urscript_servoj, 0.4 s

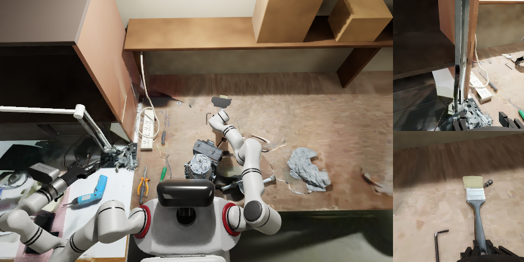R joints 75 104 -119 -28 -138 -56 226, 594 -179 23, 52 -10 -85, -19 -98 0, 16. L joints 24 -80 18 103 72 106 -143, 234 423 267, 74 -30 -60, -37 -93 1, 63. Camera -101 -35 1204, 46 0 -89, -2 -100 -1
servoj([1.3091, 1.8102, -2.0682, -0.4831, -2.4130, -0.9804, 3.9489]) # right
rq_move(192) # right
servoj([0.4181, -1.3991, 0.3189, 1.7935, 1.2606, 1.8474, -2.5042]) # left
rq_move(0) # left

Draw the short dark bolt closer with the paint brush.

servoj([1.3136, 1.8137, -2.0798, -0.4551, -2.4635, -1.0124, 4.1004]) # right
rq_move(255) # right
